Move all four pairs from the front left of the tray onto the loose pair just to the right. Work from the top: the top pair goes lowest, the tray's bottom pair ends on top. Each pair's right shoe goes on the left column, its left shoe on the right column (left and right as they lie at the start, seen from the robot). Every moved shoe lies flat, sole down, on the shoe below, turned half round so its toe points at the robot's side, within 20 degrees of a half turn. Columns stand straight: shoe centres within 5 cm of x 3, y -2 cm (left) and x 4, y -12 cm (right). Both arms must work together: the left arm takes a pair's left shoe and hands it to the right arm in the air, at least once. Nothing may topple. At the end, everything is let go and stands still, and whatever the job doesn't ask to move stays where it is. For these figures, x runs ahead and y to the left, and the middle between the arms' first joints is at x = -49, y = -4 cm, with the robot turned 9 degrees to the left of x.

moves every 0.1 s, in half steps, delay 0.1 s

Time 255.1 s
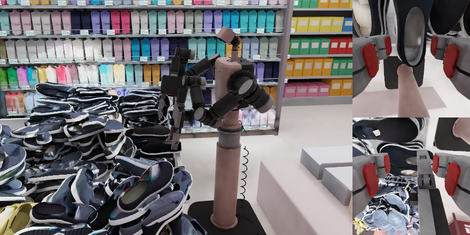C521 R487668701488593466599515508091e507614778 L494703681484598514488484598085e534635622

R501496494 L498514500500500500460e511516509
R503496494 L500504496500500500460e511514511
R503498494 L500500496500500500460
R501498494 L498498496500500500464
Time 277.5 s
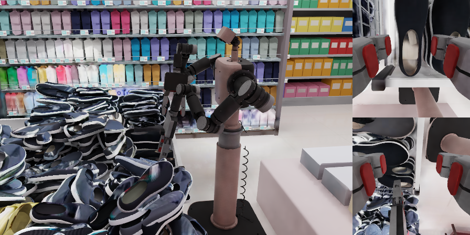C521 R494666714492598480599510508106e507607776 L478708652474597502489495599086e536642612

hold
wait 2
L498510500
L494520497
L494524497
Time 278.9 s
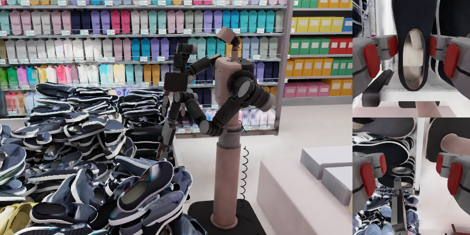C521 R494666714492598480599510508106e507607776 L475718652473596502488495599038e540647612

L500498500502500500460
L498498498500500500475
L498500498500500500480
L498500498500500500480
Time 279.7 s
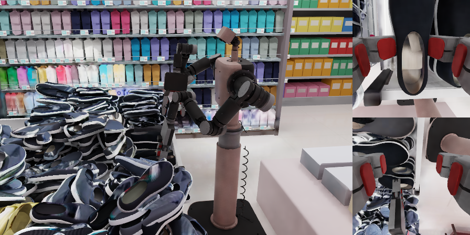C521 R494666714492598480599510508106e507607776 L474716651477597509488488599023e540647611

L530424499514514504490
L532432506508526505490
L519440510503534506490
L513444511503536506490
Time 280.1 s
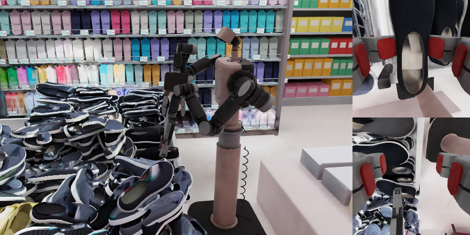C521 R494666714492598480599510508106e507607776 L479702651478595520503480598023e538645606

L511446511503536506490
L513448511503534506490
L511446511504534504490
L509450513504536504490
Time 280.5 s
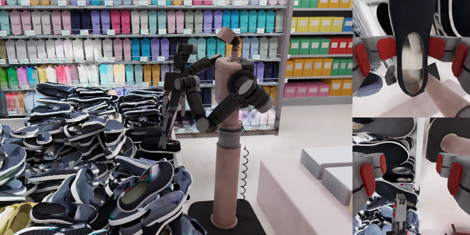C521 R494666714492598480599510508106e507607776 L482688655481593530535478591023e534639603

L509454513501534506490
L510470517500530504490
L510482519500528504490
L505490511500516502490
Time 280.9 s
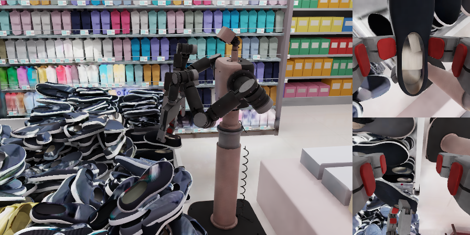C521 R494666714492598480599510508106e507607776 L485682657486593534556479580023e531633602

L504496515498514502490
L510498521498522504490
L511498523497524506490
L509498523495524506490
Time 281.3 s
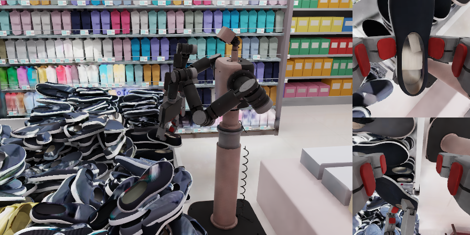C521 R494666714492598480599510508106e507607776 L486681661488593534566481573023e530630603

L509498523495524506490
L509498523497524506490
L509500523498524504490
L509500523498524504490
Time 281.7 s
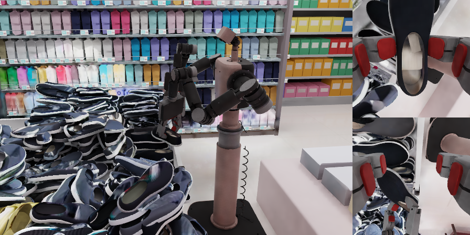C521 R494666714492598480599510508106e507607776 L489681666492594534581486558023e529628605

L509498523499524506490
L509498523499524506490
L511500523497524506490
L510500521497522506490
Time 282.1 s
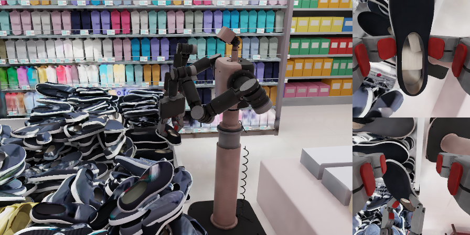C521 R494666714492598480599510508106e507607776 L491681671494594534589490544023e529626606

L504500515500514504490
L505498513500512502490
L508498515500516504490
L506498515500514504490
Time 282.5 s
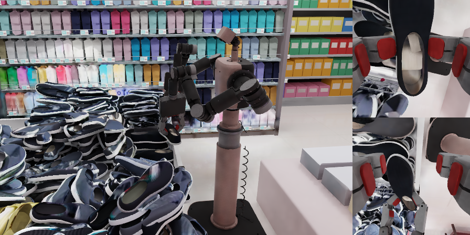C521 R494666714492598480599510508106e507607776 L492681674495594534594493532023e528625608

L505496513500512502490
L505494513500512502490
L505494511500512504490
L505494511500510502490
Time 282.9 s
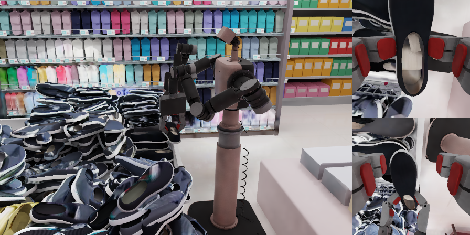C521 R494666714492598480599510508106e507607776 L493680677497594534598496522023e528623609

L501498506e497488494
L506486517502518504490e494480499
L513474528501532508490
L508482519499518506490
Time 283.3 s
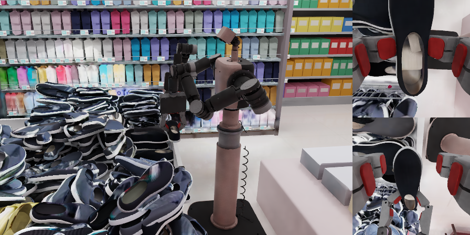C521 R494666714492598480599510508106e507607776 L495678681498594535599498510023e527620610

L500496504
hold
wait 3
R498510496 L502492502
R499522492500500498500 L501486506
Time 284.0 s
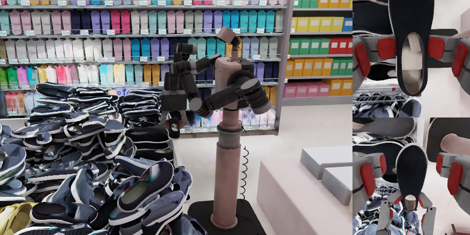C521 R494666714492598481599510508106e507608776 L495676682499594535600500505023e526618612

R499526492502500496500 L499482506
R499526492 L501482506
R499524490 L501484506
R499524490500498498500 L499484506
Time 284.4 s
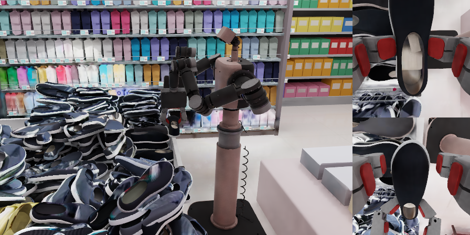C521 R494672713494598482599508508106e507610776 L495672684498593536600500505023e526615613

R500516496500498498460 L500490504
R500506500500500500460
R500502500500500500460
R500502500500500500460
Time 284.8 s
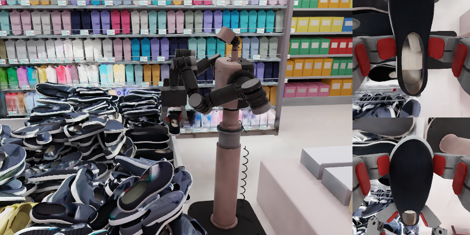C521 R494675712494598482599507508064e508612776 L496670685499593536600500505023e526614614

R500504500500500500460
R500504498500500500460
L500496498500500500540
L500492498500500500540
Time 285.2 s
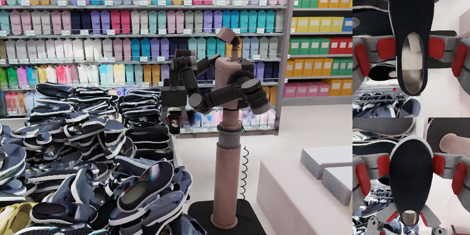C521 R494675711495598481599507508064e508612776 L496670684499594535600500505024e526613614

L500492498500500500540
L500492498500500500537
L498492498500500500527
L498492496500500500508
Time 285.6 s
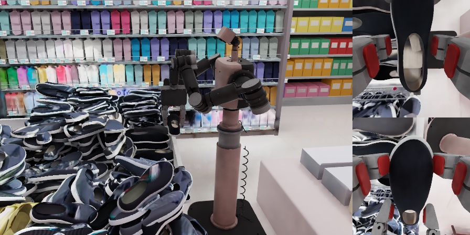C521 R494675712494598482599507508064e507612776 L495668684498593536600500505094e526612613

R499500512 L502496486
R497498524 L503500476
R497498528 L503502474
R497498526 L501502474
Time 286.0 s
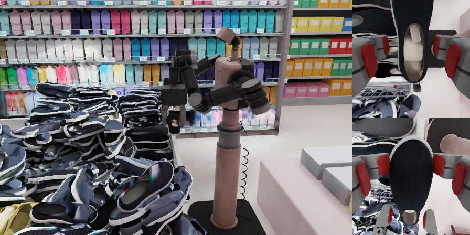C521 R493675715494598481599508509064e507613778 L496668680498594535600500505095e526613611

R497498526 L501502474
R497498526 L501502474
R497500526 L503502474
R497500528 L503502474
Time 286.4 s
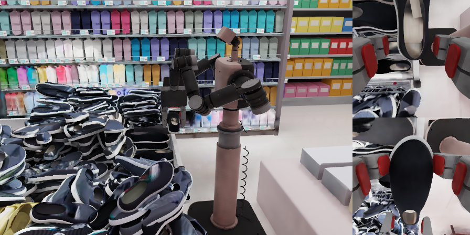C521 R493674720494598481599508509064e506614782 L496668675498594535600500505095e526614607

R497498528 L501502474
R497498526 L501502472
R490504517500508500490 L501506476500494498500e504518500
R483510510500516500490 L500508482498488496500e505518509
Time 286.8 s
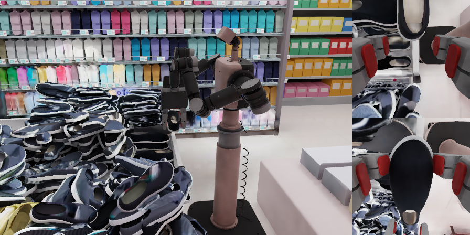C521 R492674726494598481600507507064e505616786 L496669668498594535600499507095e526617604

R487508505500512498490 L499506492498490498500
R489506505498516498490e505514494 L498510498498488496500
R485506506498524500490e505518494 L496516502499482494500
R490508503498520500490 L496514504498484496500
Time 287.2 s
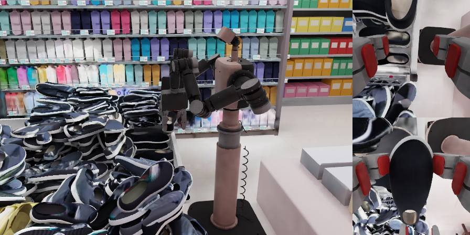C521 R488676728492598482599506492064e506618786 L496671667498594534598496519095e527619605

R490506503498524498490 L498512504497482494489
R489506505498530498490 L498514502497478492489
R492504501498518500490 L498508502498486496500
R494504501498520500490 L500506502499484494500
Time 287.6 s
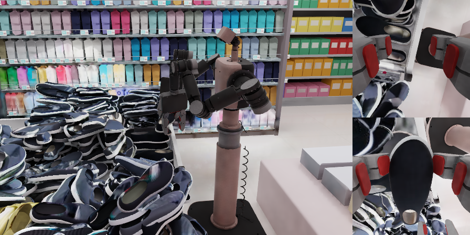C521 R486677728490598482597505476064e506620786 L495674667498595531595492531084e527620607

R494504503498532500490 L498508502499476492500
R496504502498534500490 L498508502499476492500
R496504500498532500490 L498506502499476490500
R496502500496532500490 L500506502499474490500
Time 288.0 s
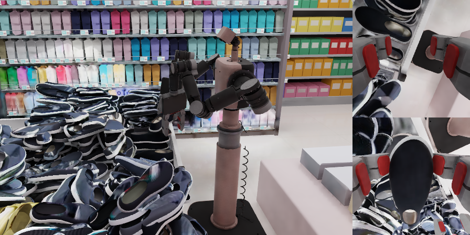C521 R485678728486598483589505454064e507622784 L495675668498595530587487547084e527621609

R496502502496534500490 L500506502501474492500
R496502502498534500490e510514479 L498504502501476492500
R496502500498532500490e511512477 L498504500501476490500
R498504498496532500490 L500506500501474490500
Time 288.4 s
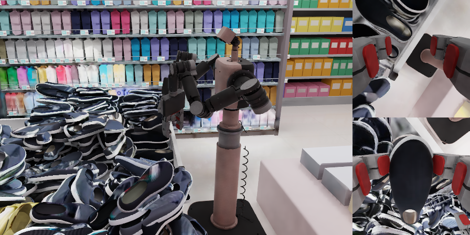C521 R484678729481597486572503430063e509625781 L494676668499595531573480565084e528622610

R498504502496534500490 L500506502503474490500
R498502502498534500490 L500504502503476492500e501506490
R496502500498530502490 L498504502503476492500e499504488
R498502498498518502490 L498504500502486496500
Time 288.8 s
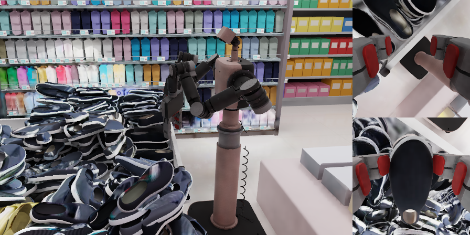C521 R483679729478597489551502414063e510626777 L494678668499595532557474578084e528623610

R498502500498518500490 L500504500502488496500
R498502502498524500490 L500504500503482492500
R498502500500520500490 L500504500503486494500
R498502500500522502490e498494498 L500504502502484496500
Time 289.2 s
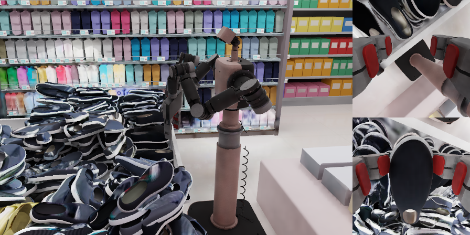C521 R482680729476597491538501408063e511627775 L494678668499594534548470583084e528625609

R498500502498526502490e498494498 L498504502503480494500
R496500502498518502490 L500504502503486494500e500504486
R498502500498520500490 L500504500e498500484
R498502502498526500490 L498504498
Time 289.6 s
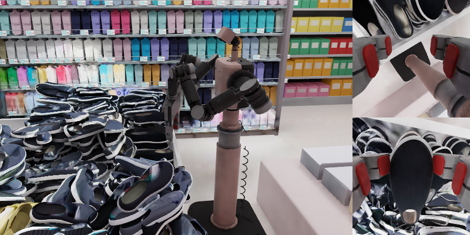C521 R482680730474596494521500402063e512626773 L494680668499594535537468587084e529626608

R498502502500522502490
R498502500500508502490 L498502500
R496502500e493492511 L498504500
R496502502e490490513
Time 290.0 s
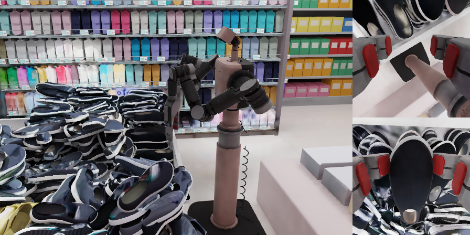C521 R481680730473596497512500401063e513626772 L494680668499594535537468587084e529626607

R498500504
hold
hold
hold
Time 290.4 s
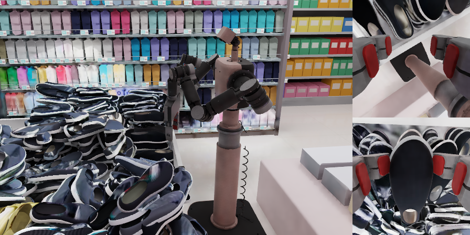C521 R481680730472596497512500401063e512626774 L494680668499594535537468587084e529626607

R496510500
R492518501500502498490
R492520503
R490522503
R490522503500502498490
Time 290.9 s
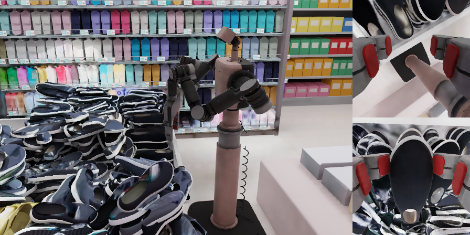C521 R479684730473596497511500401063e511627775 L494680668499594535537468587084e529626607

R492522503
R492520501
R494520501
R498510502500500500540e509514493
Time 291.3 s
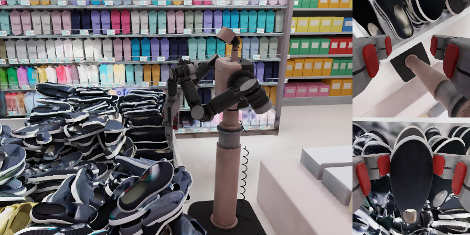C521 R477689730474597497510500401063e512629776 L494680668499594535537468587084e529626607

R500500500500500500540e510508487
R504498498500500498540
R502496500500500500506
R500496500500500500505
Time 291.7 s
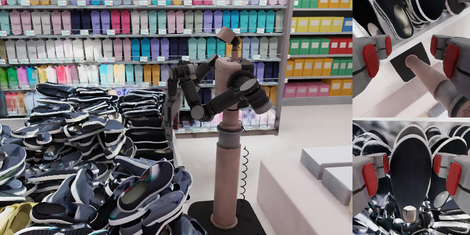C521 R477689730474597497510500401096e512630776 L494680668499594535537468587084e529626607

R500496500
R510476499500494500500
R519456496500488500500
R523444491500482500500
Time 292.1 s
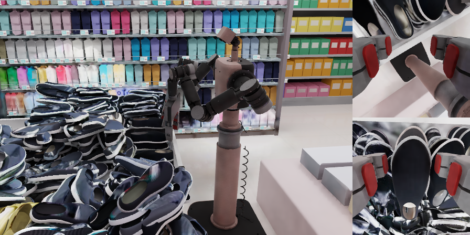C521 R479684730474597496514500401099e512628774 L494680668499594535537468587084e529626607

R527436489500478502500
R524454485498472502500
R518476480498466500500
R514488479500466500492e485480523
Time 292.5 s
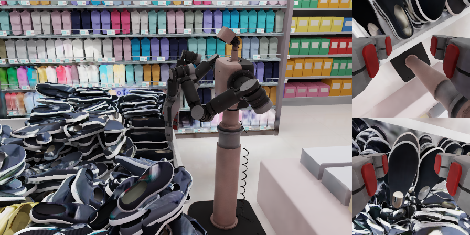C521 R484675727475596491532499405100e511623772 L494680668499594535537468587084e529626607

R512494479500466500492e483482526
R510498483500464500500
R510500479498464498500
R510500479498464498500
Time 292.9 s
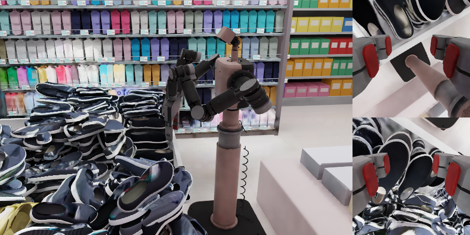C521 R487673722480597483560498420092e509620776 L494680668499594535537468587084e529626607

R510500479500464500500
R510500479500464500500
R513498477498464498500
R512494479498468498500
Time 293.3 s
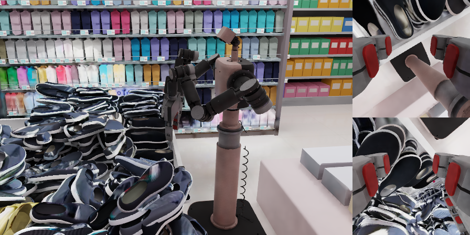C521 R490673717487597478581497441092e508619778 L494680668499594535537468587084e529626607

R510490481500472500500
R505492489500486500500
R508486483500482500500
R515476472500466498500
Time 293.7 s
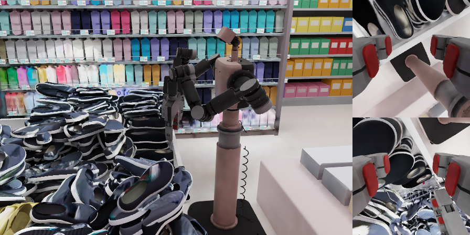C521 R492671713491597476590497456092e508615778 L494680668499594535537468587084e529626607

R515474470500464498500e494452497
R515474470500464500500e496450498
R515472470500464500500
R514472467500464498500
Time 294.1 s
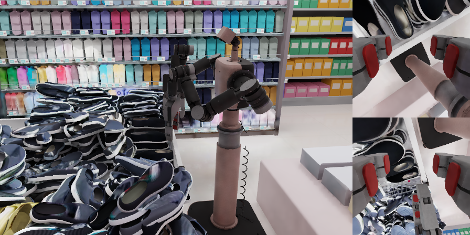C521 R495666707499597474598496480092e507607776 L494680668499594535537468587084e529626607

R515474470500464498500
R517474470500464498500e512440483
R508486483500480500500e507458495
R498496498
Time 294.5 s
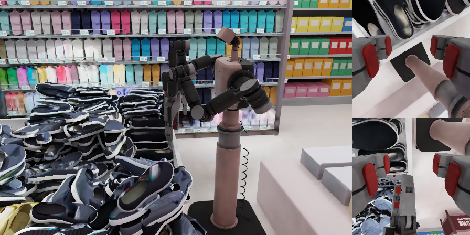C521 R499660699507596474600495508092e509597772 L494680668499594535537468587084e529626607

hold
hold
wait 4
L496510500498496502500e502508500
L486534496494484501500e508524505
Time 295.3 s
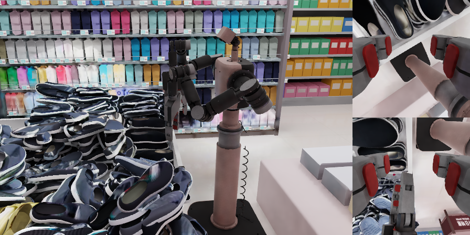C521 R499660699507596474600495508092e510596771 L493681668498594534537469588084e530628608

L479560494492472501500e517542512
L476578495489464505500e524556517
L480582502489460507500e532564520
L485572512495462509500e538564522
